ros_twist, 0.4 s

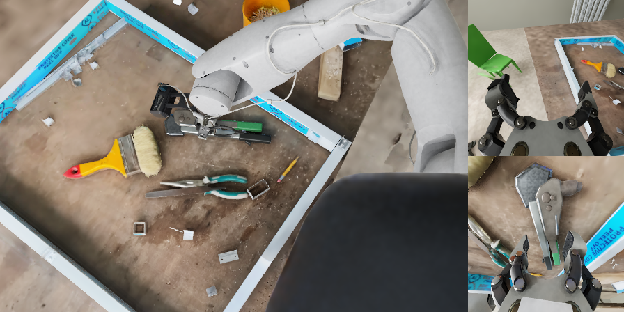R 452 -284 43, 17 -1 -98, 22 -97 5, 70. L 457 338 259, 92 -27 -27, -27 -96 4, 121. Camera 211 25 945, 15 -28 -95, -88 -48 0

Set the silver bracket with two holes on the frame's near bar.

right_twist: {linear: {x: -0.036, y: 0.045, z: 0.097}, angular: {x: -0.01, y: -0.01, z: 0.00}}
right_gripper: {position: 0.030}
left_twist: {linear: {x: 0.000, y: 0.000, z: 0.000}, angular: {x: 0.00, y: 0.00, z: 0.00}}
left_gripper: {position: 0.121}
